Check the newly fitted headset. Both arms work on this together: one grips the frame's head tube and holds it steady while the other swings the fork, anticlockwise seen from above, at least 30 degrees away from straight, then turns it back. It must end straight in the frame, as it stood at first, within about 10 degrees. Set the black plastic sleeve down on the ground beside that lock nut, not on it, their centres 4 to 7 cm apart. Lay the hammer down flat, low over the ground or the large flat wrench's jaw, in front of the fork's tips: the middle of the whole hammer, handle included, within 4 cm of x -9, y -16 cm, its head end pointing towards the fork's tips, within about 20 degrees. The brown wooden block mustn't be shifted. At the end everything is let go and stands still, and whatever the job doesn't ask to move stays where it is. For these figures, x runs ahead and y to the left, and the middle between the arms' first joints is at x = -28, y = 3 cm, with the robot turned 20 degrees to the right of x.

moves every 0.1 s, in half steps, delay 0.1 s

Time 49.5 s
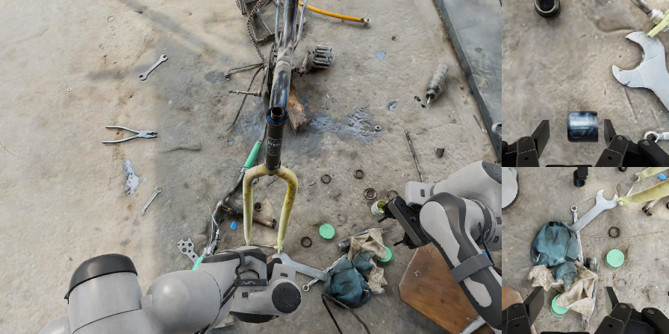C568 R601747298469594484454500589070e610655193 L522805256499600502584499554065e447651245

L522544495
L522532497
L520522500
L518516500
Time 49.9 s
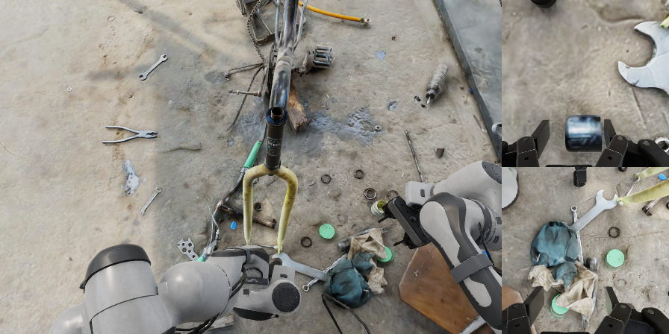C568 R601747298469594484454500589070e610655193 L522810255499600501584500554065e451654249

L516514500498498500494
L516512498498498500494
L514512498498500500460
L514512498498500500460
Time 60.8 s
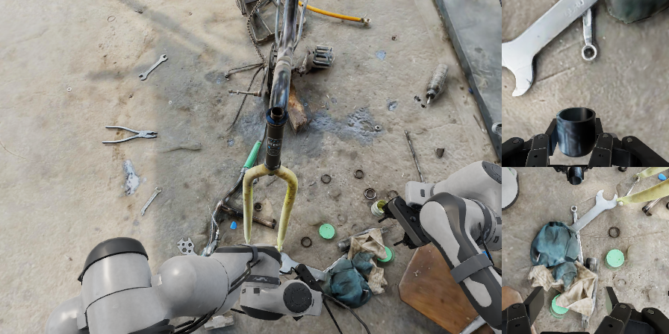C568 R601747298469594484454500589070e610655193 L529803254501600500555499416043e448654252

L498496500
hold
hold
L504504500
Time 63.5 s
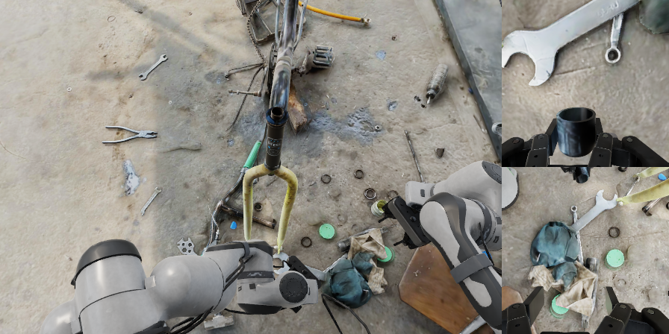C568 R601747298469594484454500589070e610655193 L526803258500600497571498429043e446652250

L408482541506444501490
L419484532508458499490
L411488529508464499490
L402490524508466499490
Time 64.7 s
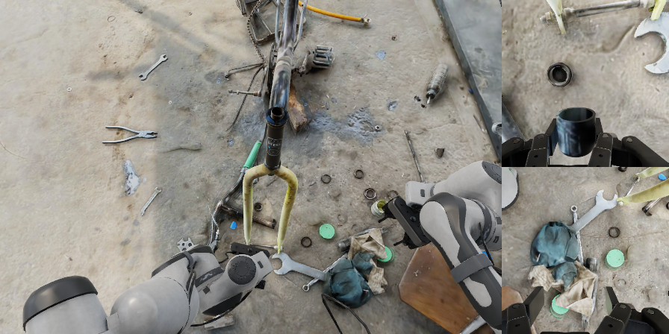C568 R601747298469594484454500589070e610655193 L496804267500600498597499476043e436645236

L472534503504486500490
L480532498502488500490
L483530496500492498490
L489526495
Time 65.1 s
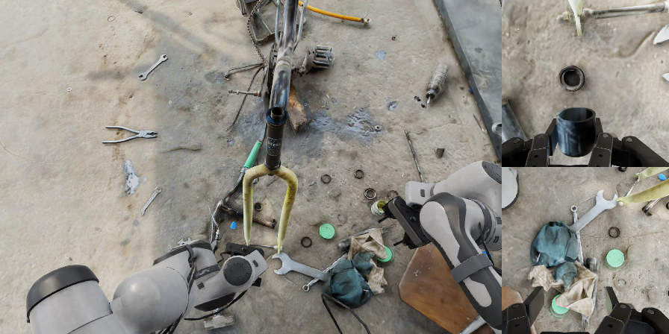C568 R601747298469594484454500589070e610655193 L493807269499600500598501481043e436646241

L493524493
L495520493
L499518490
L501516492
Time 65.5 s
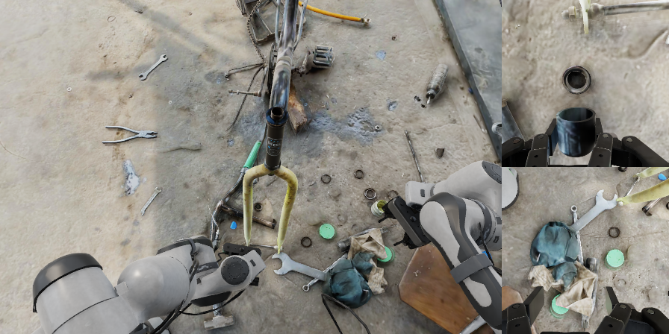C568 R601747298469594484454500589070e610655193 L491811269500600499598500482043e437648246

L503510494
L503508496
L504504498
L504502498
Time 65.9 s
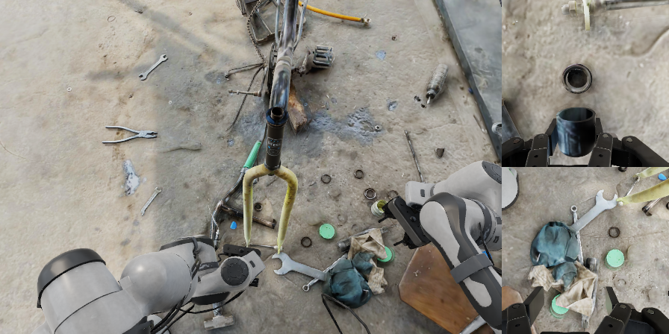C568 R601747298469594484454500589070e610655193 L491812269499600499598500483043e438649247

L504504498500498498514
L504504498500498498513
L504504498500500498513
L502502498500500500508
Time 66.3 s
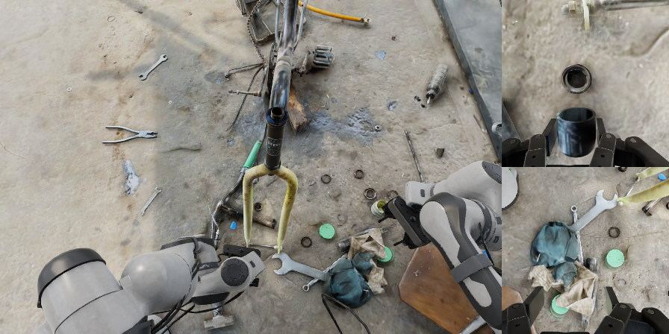C568 R601747298469594484454500589070e610655193 L491812269500600500599500483052e438649248

L502500498
hold
hold
hold
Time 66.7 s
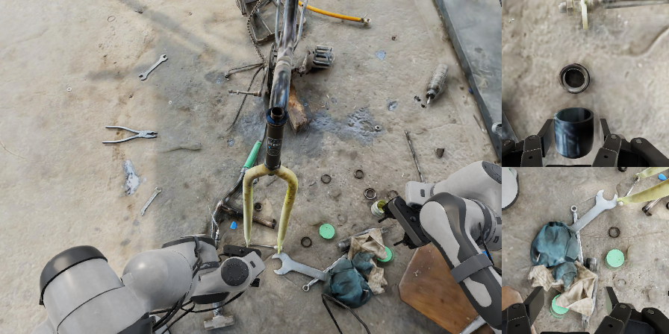C568 R601747298469594484454500589070e610655193 L492813268500600499599500483056e439649248

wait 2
L496472500502500502505
L496446500502500502505
R487504494500494498500 L491418505
R474508489502486496500 L478398515504504503500
R464512484502480496500 L466390518507506505500e442472291
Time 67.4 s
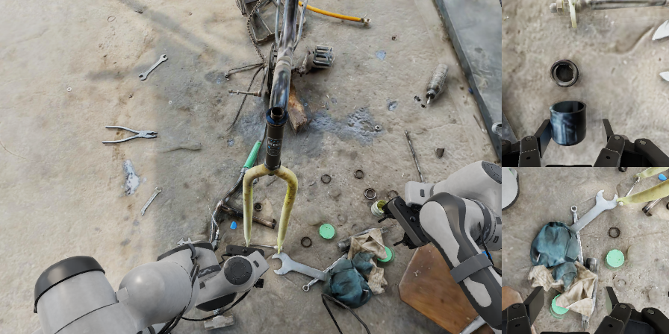C568 R600747297469594484453500588070e610655193 L495807267501600497599498485061e437647241

R445520480505474493500 L457388527508506503500
R431526480507470493500 L454392532508506503500
R419532482511466493500 L450398534506506501500
R413534484511466493500 L444410539504504500500
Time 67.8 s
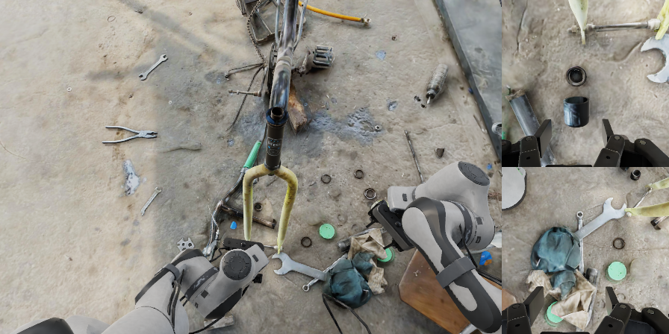C568 R591750295474594480443501582070e609654192 L492792271499600499599501484061e430644218

R412536487513466494500 L442418539
R410536489513466494500 L444424539
R431528494512472497500 L455444526
R429526495512472497500 L453450526
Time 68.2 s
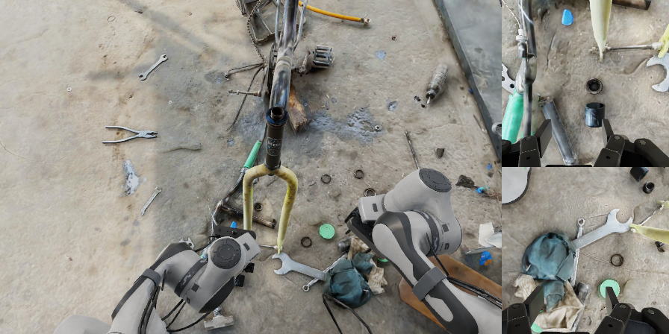C568 R578754292480596480431500572070e609654192 L486781278499600501599502484061e423645205

R425526495512472497500 L449454530498506498500
R415530494512468497500 L440450539498506498500
R431526496510474497500 L448460535498506500500
R429526495510472497500 L442462537
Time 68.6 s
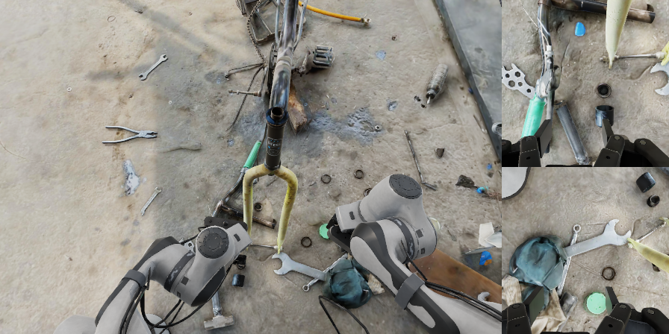C568 R567758290484597481422499562070e609654193 L480774283500600501599500484061e420646200

R427528495511472495500 L438464540498506500500
R417532494511468495500 L431462547498506500500
R431528494509474495500 L442470539
R431530492509472495500 L440470539
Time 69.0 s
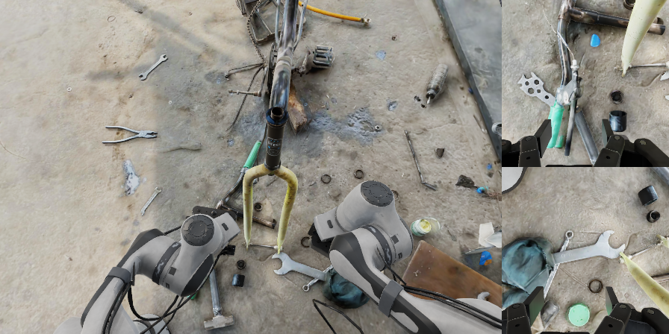C568 R556761288487598482414498552070e609653196 L472769289500600502599501483061e418647197

R429530493509472493500 L438472540496506500500
R420534490511468493500 L431468547496506500500
R435530492509472493500 L442474537496506500500
R434532488509472493500 L442472537496506500500
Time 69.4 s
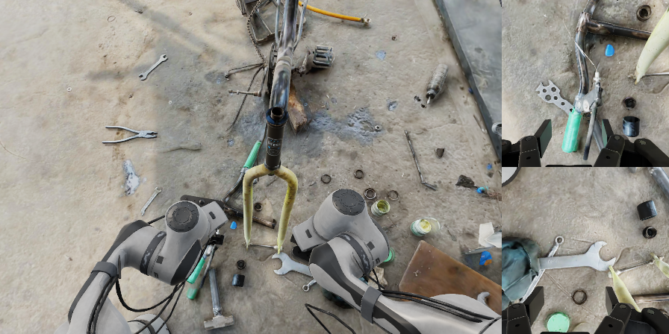C568 R544764286491598484408498540070e606652200 L464765296500600502599501483061e418647196

R432532486509470493500 L440472539496506500500
R423534481511468495500 L433470544496506500500
R438530485509472495500 L444474537496504498500
R435532482509476495482 L442476537496506498500
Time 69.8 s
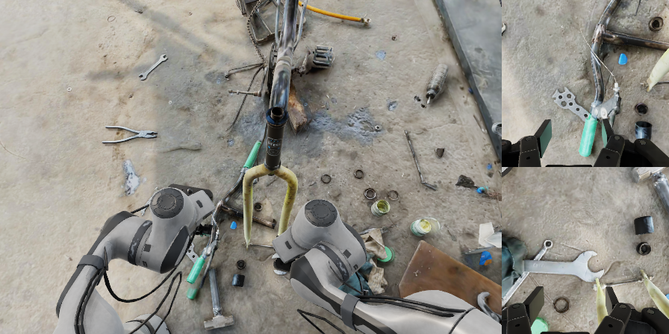C568 R534768283495599486404499527070e603650205 L456761303499600503599501483061e419647197

R433532478510478497482 L440476539496506498500
R422534473510478497485 L433474544494506501500
R437530477508482497500 L444480537494506499500
R434530474506484497500 L444480539494506499500
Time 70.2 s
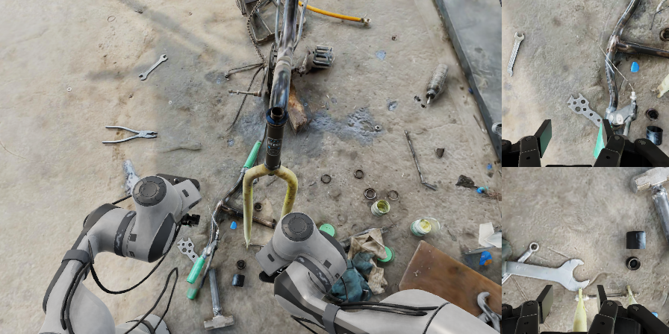C568 R524771279497599489401499516052e598649208 L448757309499600504599501483061e419647198

R430532470506488497500 L443480543494506499500
R421534461506488499500 L435476548492506499500
R433530466504492500500 L446482539492506499500
R433532462504490500500 L465490524492506499500
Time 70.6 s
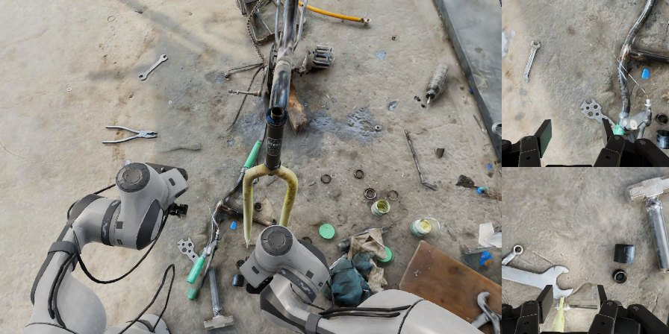C568 R514775274499600492400500507052e592647212 L440753315499600504598501483061e420646201

R430532458504490500500 L483498510494506499500
R422534451504488500500 L494504501494506499500
R435528460504492500500 L496504498494506499500
R434530458504492500500 L496502497494506499500
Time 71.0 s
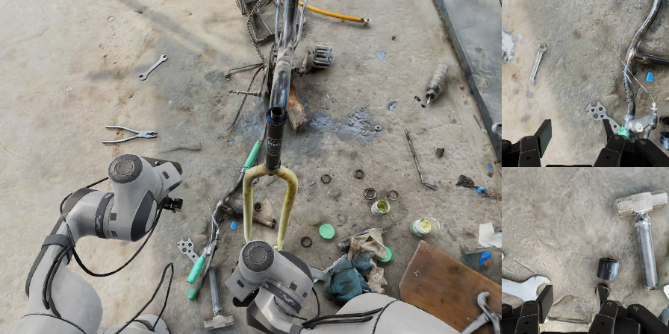C568 R505779268500600493400500500052e585646214 L437752318499600503599501483061e420645204

R434532456504490500500 L496502497494506499500
R427536448504490500500 L496502498496506498500
R440530457504492500500 L496502500
R438532457506492499500
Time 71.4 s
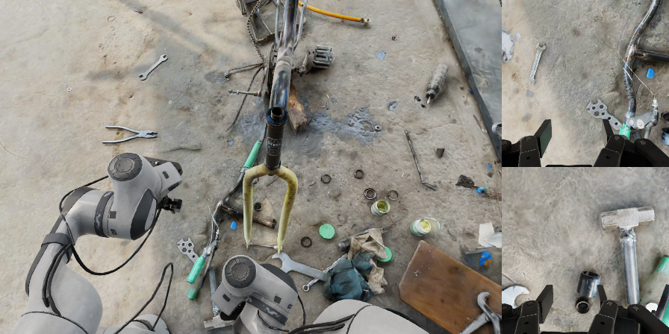C568 R495782261500600495400499494052e577644215 L436752318499600501598501480061e420645204

R434532456506490499500
R428532452506490499500
R437528461506490499500 L504500500
R442526469506492499500 L504500500
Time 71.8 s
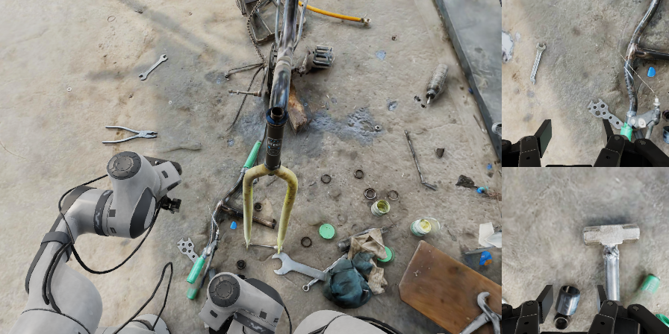C568 R487786253500600496401499488052e568644214 L436752318499600501598501479061e420645205

R449524478506494499500 L504500498
R453520480504494500500 L504500498
R458518483504494500500
R462516486504494500500
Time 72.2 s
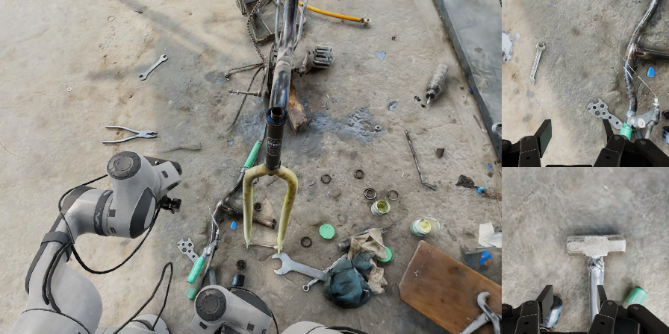C568 R481789248500600498401500484052e560644212 L436752318500600501598500480061e420645205

R467514490504494500500
R471512493502494502500
R473510493502494502500
R475510493502494502500
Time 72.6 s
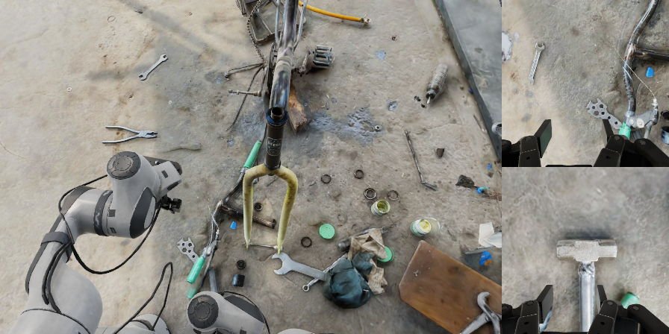C568 R477790246501600499402501482052e555644210 L436752318500600500598500480061e420645205

R475508491
R477508493
R481506496
R486506500
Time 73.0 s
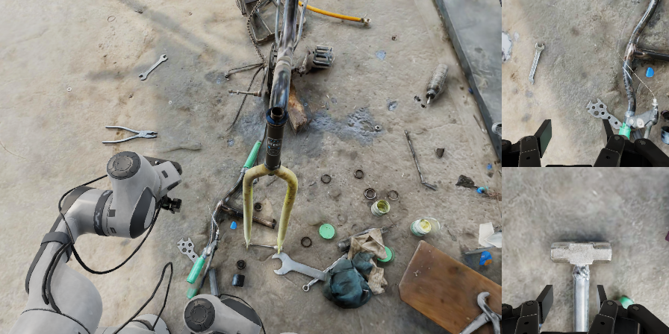C568 R475791245501600499402500481052e553645210 L436752318500600500598500480061e420645205

R488504501
R490502501
R490502501
R492502501
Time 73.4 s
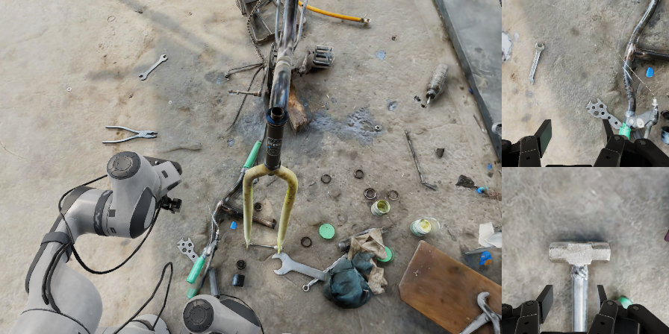C568 R474791245500600499402500481052e552645209 L436752318500600501598500480061e420645205

R494502501
R496502500
hold
hold
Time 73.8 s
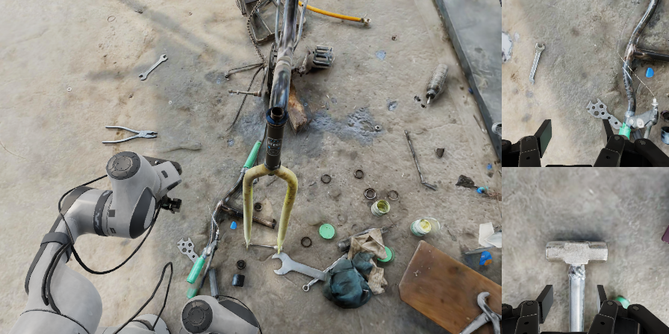C568 R473792244500600500402500480052e551645209 L436752318500600501598500480061e420645205

hold
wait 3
R502528502
R504556502
R508584501
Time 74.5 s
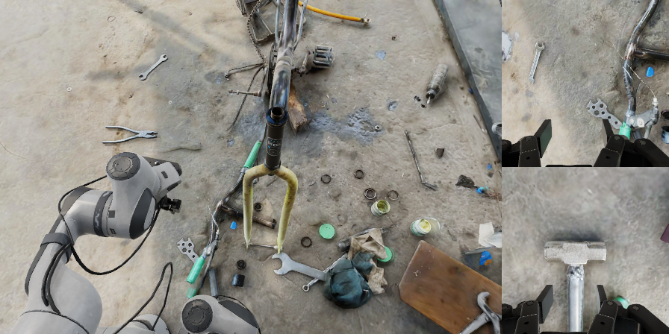C568 R473793244499600499402499480052e548645208 L436752317500600501598500480061e420645205

R512604501
R512602501505500495500
R511594505505500493500
R509572509503500496500
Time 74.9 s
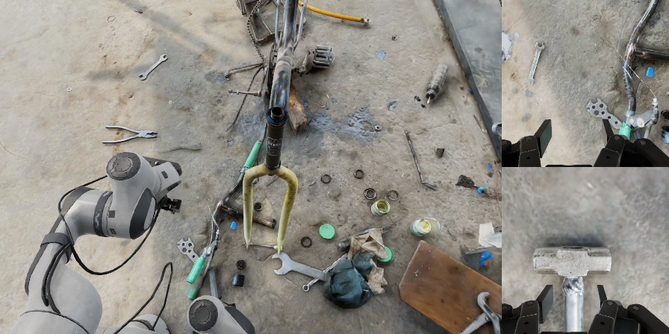C568 R474805243499600499402498481052e536649204 L436752317500600501598500480061e420645205

R503554510
R499536508
R497524504
R496512502e492506521
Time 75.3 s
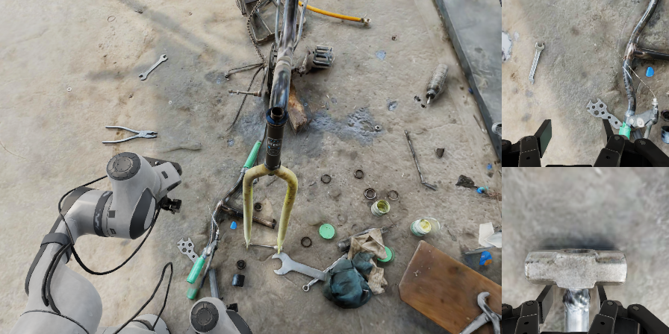C568 R475813244500600501402500481052e527654203 L436752317500600501598500480061e420645205

R498506500e501502522
R500504500498500500493
R502502500500500498493
R500500498500500498460
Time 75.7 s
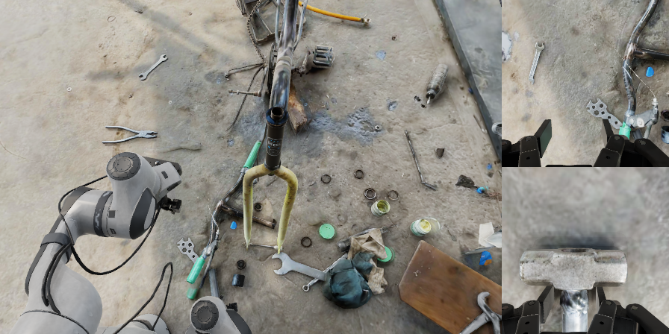C568 R474814245500600500402500481047e525655204 L436752317500600501598500480061e420645205

R500498498500500498460
R500498496498502500460
R504500498498502500469
R504498498498502500473
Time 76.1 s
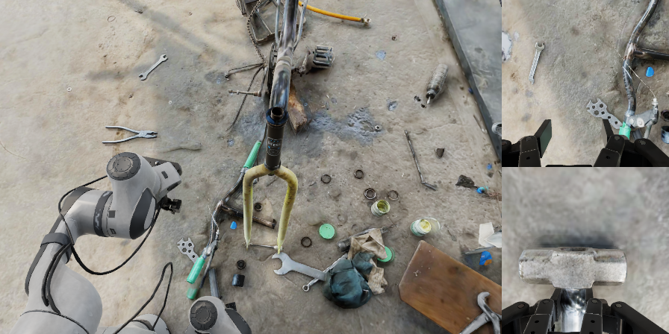C568 R474814245500600500402500480028e526655205 L436752317500600501598500480061e420645205

R504496498500500500473
R509480491500500500473
R514464486
R531440474
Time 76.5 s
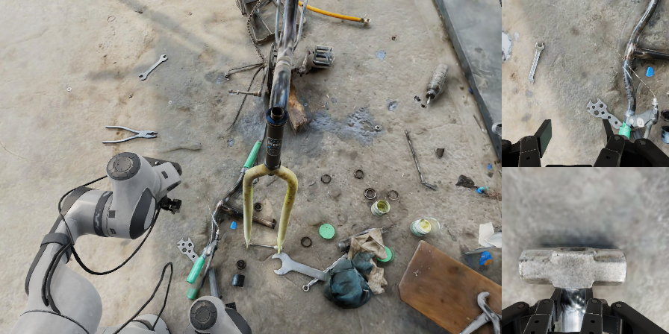C568 R474814245501600501402501480028e527654205 L436752317500600501598500480061e420645205

R546416460
R535420457495502505490
R521434457491502507490
R508454463491502507490
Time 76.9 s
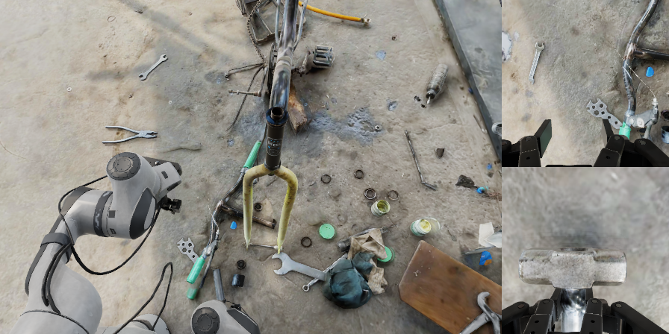C568 R479808244503600504402504480028e534650204 L436752317500600501598500480061e420645205

R499468476493500505490
R494476485495500505490
R493478489495500505490
R493480489
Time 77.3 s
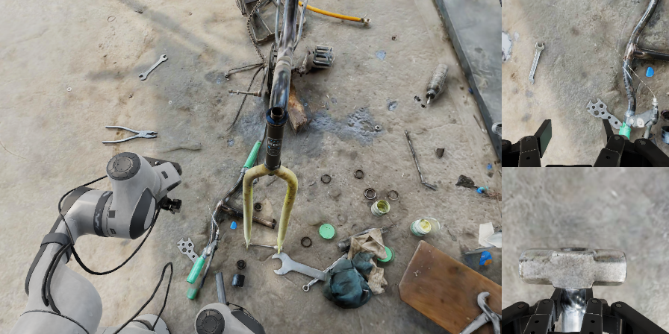C568 R481806241502600502402502481028e540648205 L436752317500600501598500480061e420645205

R495484491
R497490494
R500496498
hold
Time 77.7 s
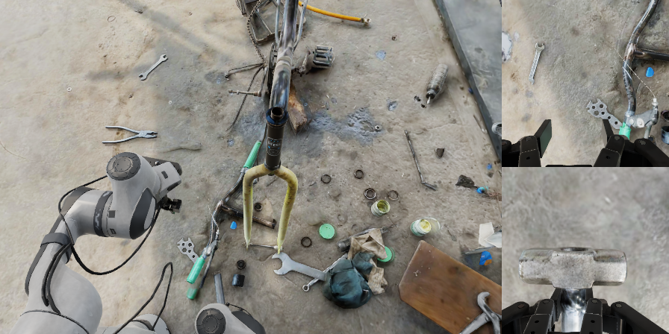C568 R480803240500600500402500481028e543647206 L436752317500600501598500480061e420645205

hold
R498504502
R498504504
R498502504
R503498510502510500490
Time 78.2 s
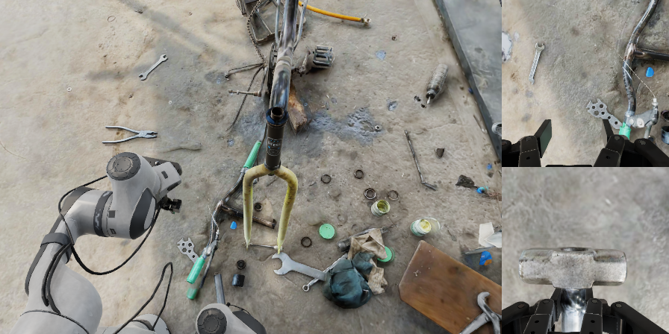C568 R480803240500600499402500480028e543647206 L436752317500600501598500480061e420645205

R508494515502520498490
R515486524502536498490
R522480530502546498490
R524472531500554500490
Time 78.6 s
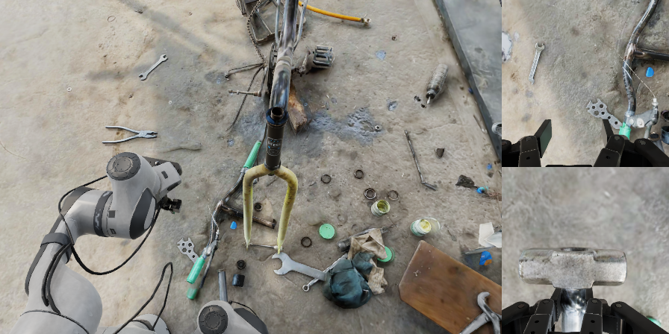C568 R482803242501600500400501490028e544646207 L436752317500600501598500480061e420645205

R526468531500556502490
R528466529500558502490
R530464529500558502490
R530464531500560502490
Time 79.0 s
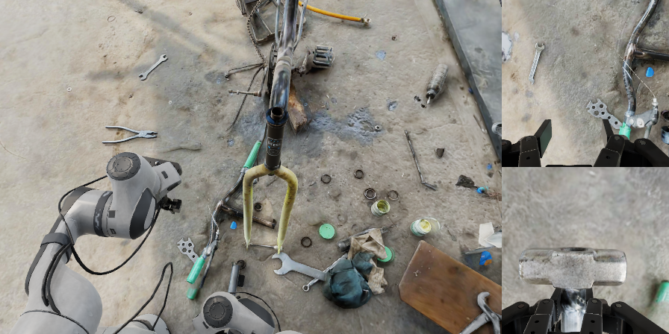C568 R485800247501600500401501517028e550645210 L436752317500600501598500480061e420645205

R530464533500560502490
R530464533500560502490
R528464535500558502490
R528464535500558502490
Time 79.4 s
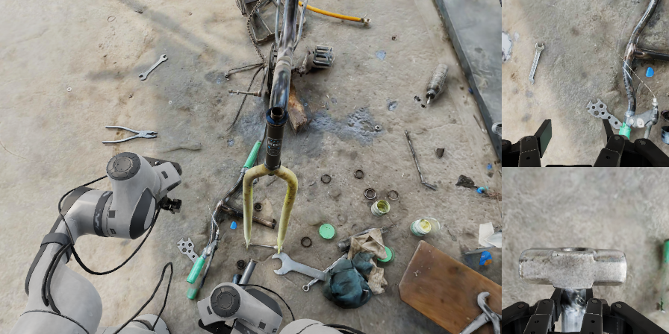C568 R490796252501600499410501544028e558644212 L436752317500600501598500480061e420645205

R528464535502558502490
R528466535502560500490
R528468533502560500490
R530470533504558500490
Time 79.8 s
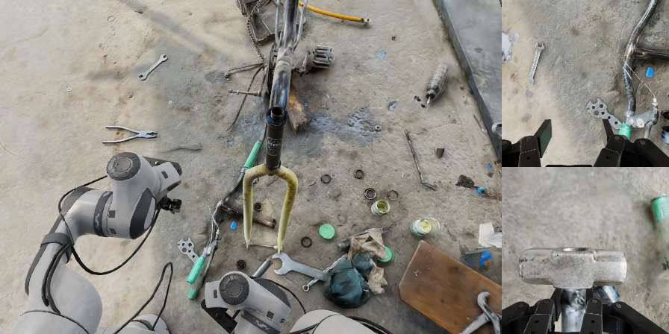C568 R495792257501600498427502568028e564644213 L436752317500600501598500480061e420645205

R530472533504558500490
R532476530504558500490
R532478528504558500490
R531482526504558500490
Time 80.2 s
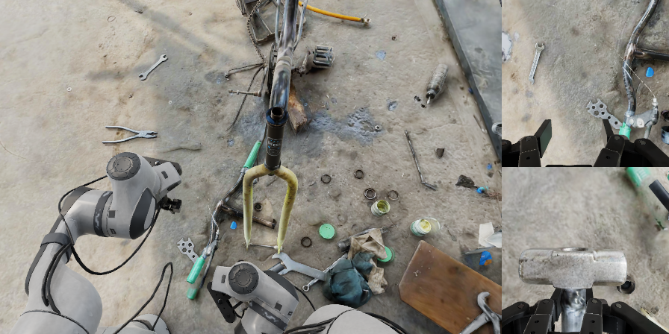C568 R499790262500600497449503586028e570644213 L436752317500600501598500480061e420645205

R531484524506558497490
R531488522506558497490
R531490520506558497490
R531492520506558497490
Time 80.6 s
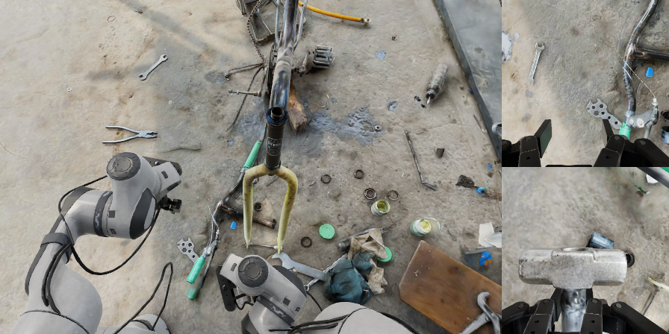C568 R504789265500600497475503597028e573644212 L436752317500600501598500480061e420645205

R531494520504558498490
R530496518504558498490
R530498518506560497490
R530500516506560497490
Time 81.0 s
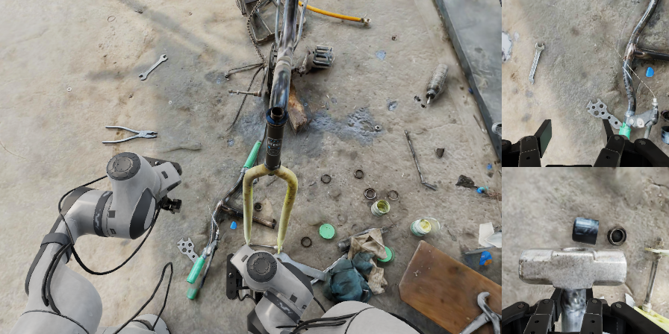C568 R509789267500600497503503600028e575644211 L436752317500600501598500480061e420645205

R530502516506560499490
R532504516506558499490
R532506518506558499490
R530506516506558499490
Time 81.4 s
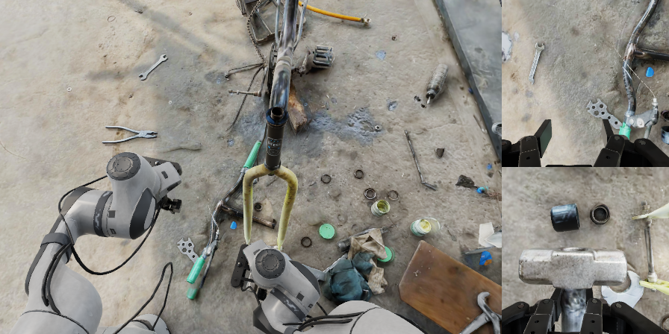C568 R515790268501600496532503595028e575644210 L436752317500600501598500480061e420645205

R528506517506560501490
R528508517508560501490
R528510517508560499490
R526512515506560499490
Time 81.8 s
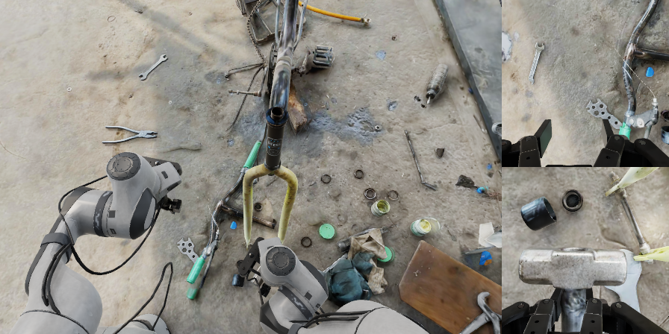C568 R520792270500600496557503582028e576644210 L436752317500600501598500480061e420645205

R524514515506558499490
R522524515506554499490
R522534515506552499490
R518554512504540498490
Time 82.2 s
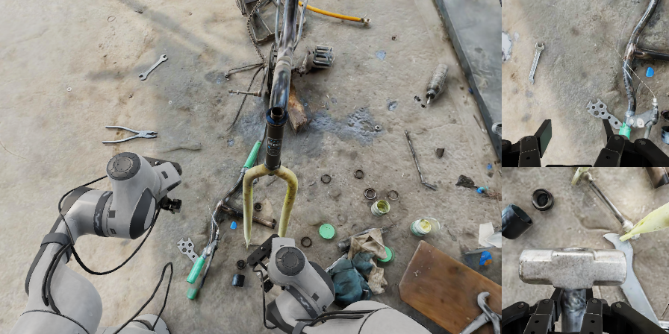C568 R524794271499600497577503564028e575643209 L436752317500600501598500480061e420645205

R513564510504528498490
R509566511503518496490
R507552511503510494490
R503546512505506493490
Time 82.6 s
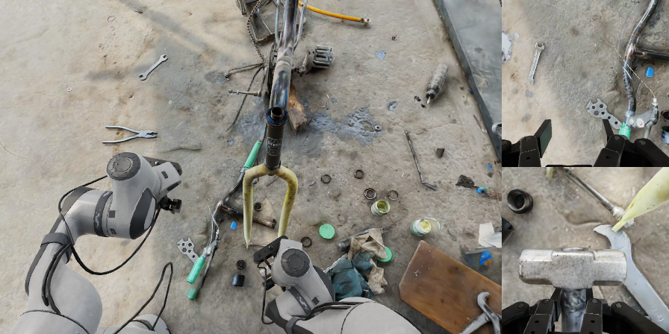C568 R526801270497600497585504552028e568644213 L436752317500600501598500480061e420645205

R502538514505504495490
R500534516506504497490
R500532516504504498490
R500530516
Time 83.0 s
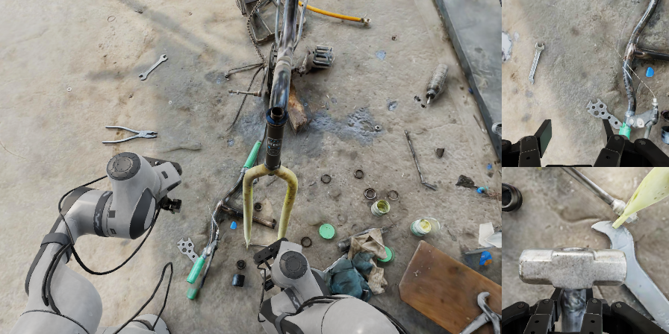C568 R527805270498600497587503549028e560645216 L436752317500600501598500480061e420645205

R500530516506502497490
R498528516505500495490
R500528516505500495490
R500522516505500495490
